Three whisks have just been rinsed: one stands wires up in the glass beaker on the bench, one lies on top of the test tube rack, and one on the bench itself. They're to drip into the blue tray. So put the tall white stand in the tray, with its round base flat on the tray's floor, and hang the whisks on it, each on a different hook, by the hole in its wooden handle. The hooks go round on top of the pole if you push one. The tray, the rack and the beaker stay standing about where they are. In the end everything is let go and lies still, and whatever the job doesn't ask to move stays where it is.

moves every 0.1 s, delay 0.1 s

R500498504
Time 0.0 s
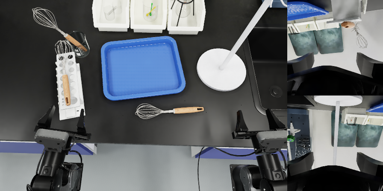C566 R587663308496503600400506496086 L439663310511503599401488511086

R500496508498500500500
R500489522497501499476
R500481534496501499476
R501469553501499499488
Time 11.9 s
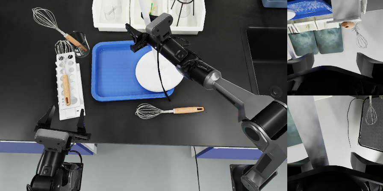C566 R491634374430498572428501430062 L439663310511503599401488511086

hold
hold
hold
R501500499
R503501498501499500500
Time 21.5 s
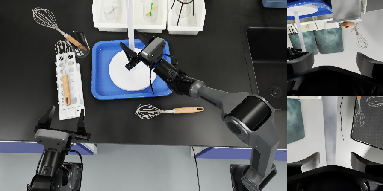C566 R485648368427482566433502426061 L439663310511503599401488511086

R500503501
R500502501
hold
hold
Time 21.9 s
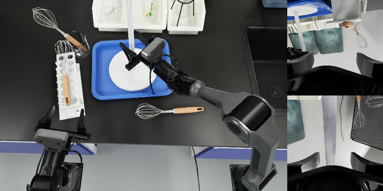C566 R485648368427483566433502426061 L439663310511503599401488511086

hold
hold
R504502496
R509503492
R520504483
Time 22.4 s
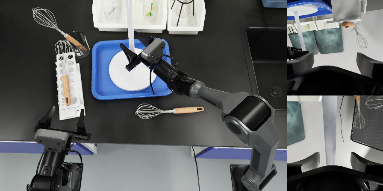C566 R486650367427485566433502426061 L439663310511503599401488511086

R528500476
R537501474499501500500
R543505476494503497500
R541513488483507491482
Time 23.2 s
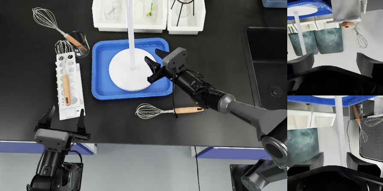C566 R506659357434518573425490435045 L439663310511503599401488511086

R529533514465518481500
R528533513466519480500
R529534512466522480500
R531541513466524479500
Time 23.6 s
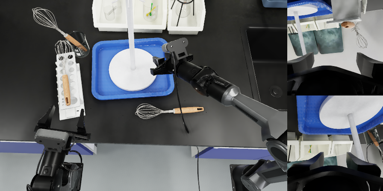C566 R515667361456558569411484457045 L439663310511503599401488511086

R532547511467524477500
R528551512472521479500
R526553514477518481500
R521544512485511486500
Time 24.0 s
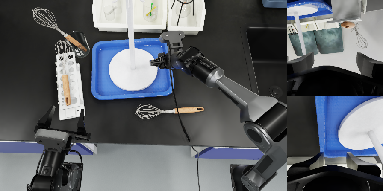C566 R521679365484584552402491484045 L439663310511503599401488511086

R518534510492506490500
R514519505496503492500
R512510502498502494500
R511505501498501494500
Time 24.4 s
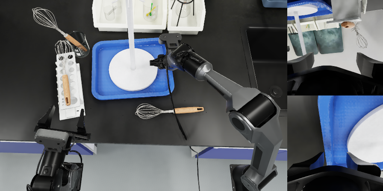C566 R523689368493589545400496492045 L439663310511503599401488511086

R511504500498500494500
R512504499498500494500
R513505498498500494500
R511505499498500495500
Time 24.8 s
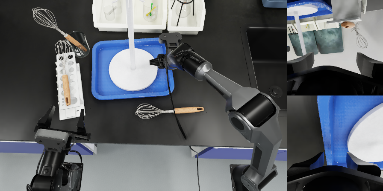C566 R524689368493589545400497492045 L439663310511503599401488511086

R508504499499500496500
R505503499
R502502499
R501502499
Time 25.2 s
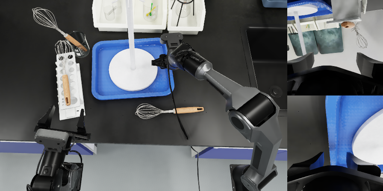C566 R526689368497589545400500492045 L439663310511503599401488511086

hold
hold
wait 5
R499506503
R499512506
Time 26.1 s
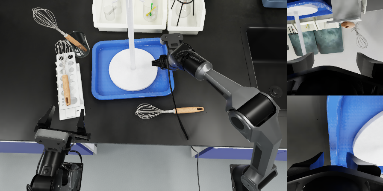C566 R526690368497590544400501492045 L439663310511503599401488511086

R498520510
R498526514500500501500
R498522514
R498515512
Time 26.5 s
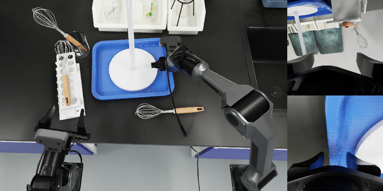C566 R526698370498590543400502492045 L439663310511503599401488511086

R497503509
R496495507502500503500
R498495505502501502468
R498495505502501502468
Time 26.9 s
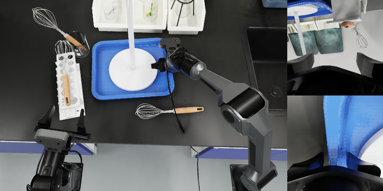C566 R526701372498590543400502492038 L439663310511503599401488511086

R498496503501501502482
R499497502501500501492
R499498502501500501492
R499498502501500501492
R503498503
R506498504
R511498505501499501490
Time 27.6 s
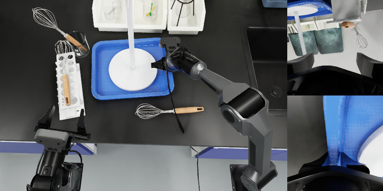C566 R526701372497590543400501492021 L439663310511503599401488511086

R516498506500498500490
R520498506
R523498505500498499490
R525498504
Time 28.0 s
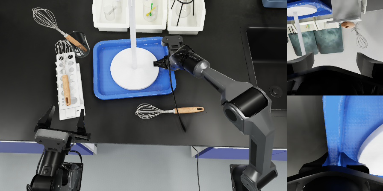C566 R528700374495590544400499491021 L439663310511503599401488511086

R525499504500497498490
R523499503500497497490
R521499502500497497490
R516499501500497497490
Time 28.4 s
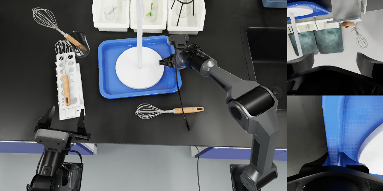C566 R534700376493590544400497490021 L439663310511503599401488511086

R511499500500497497490
R509499499499497497490
R508498498500497497490
R508498498500497497490
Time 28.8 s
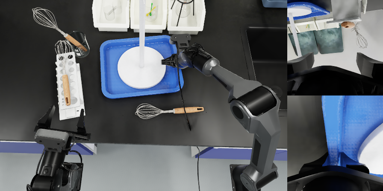C566 R535700376493589544401497490020 L439663310511503599401488511086

R507498498500497497490
R506499499500497497490
R504499499500497497490
R502499499500498497490
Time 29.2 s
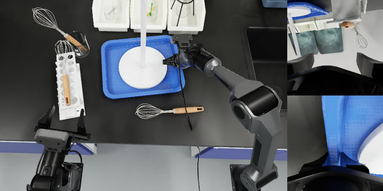C566 R537700376493590544401498490020 L439663310511503599401488511086

R501500498499498498490
hold
hold
hold
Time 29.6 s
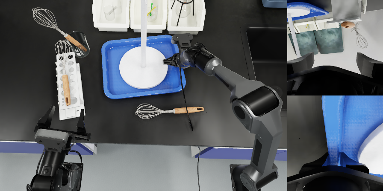C566 R537700376494590544401498489020 L439663310511503599401488511086

hold
hold
hold
hold
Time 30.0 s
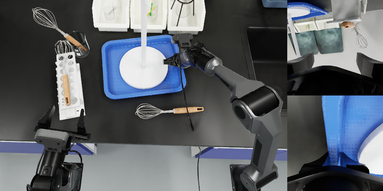C566 R537700376494590544401499489020 L439663310511503599401488511086

R499501499
R499501499
R499501499
R499501499
R499502499
R499502500
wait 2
R500501499500500499521
R500501499500500499521
R498500502501503503513
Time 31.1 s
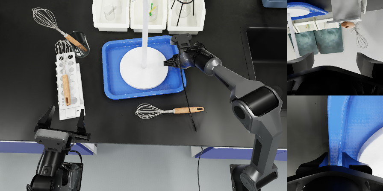C566 R538700375496590542402504482033 L439663310511503599401488511086

R496498504501508507500
R496498504501508507500
R497498504501507507500
R497499504501506505500
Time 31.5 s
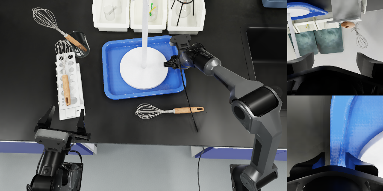C566 R538700375496590543402504483039 L439663310511503599401488511086

R499493499501504504500
R501487495
R502474487
R503460481500501501500
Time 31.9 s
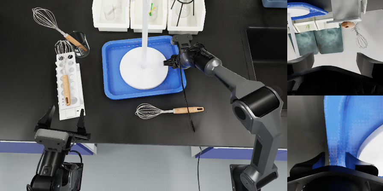C566 R538699375495590544401500487039 L439663310511503599401488511086

R504458467495511506500
R504463456490520511500
R504477450486529515492
R503489448483534517492
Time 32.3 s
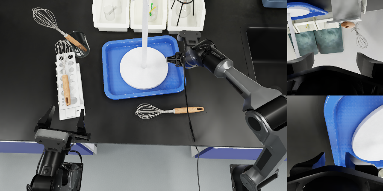C566 R539685366493591541400492502038 L439663310511503599401488511086

R502497449481537517500
R502501449480537517500
R501503450479537515500
R501504450478537514500
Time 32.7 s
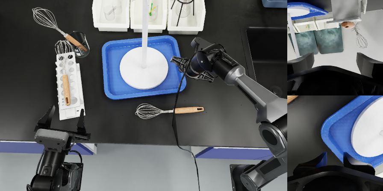C566 R540682351489595528414476545033 L439663310511503599401488511086

R500506450477538513500
R500508450476538512500
R499511450475538511500
R499513450474538509500
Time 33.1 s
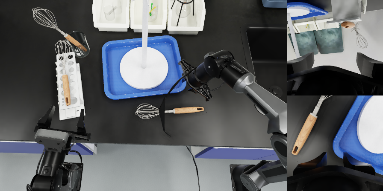C566 R540681338482597516446477581033 L439663310511503599401488511086

R496522455475534507500
R493530459476530506500
R492532470482519503500
R491530480488509502500
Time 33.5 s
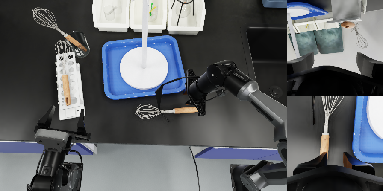C566 R539686326476597504483492598033 L439663310511503599401488511086

R493521487492503500500
R496517489492500499500
R498513489492499498500
R499512488492499498500
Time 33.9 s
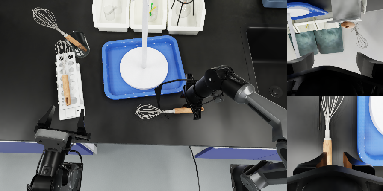C566 R538689325474597504489493599033 L439663310511503599401488511086

R499512488493499499500
R499512489493499499500
R500510490493499499500
R500506492495499499500
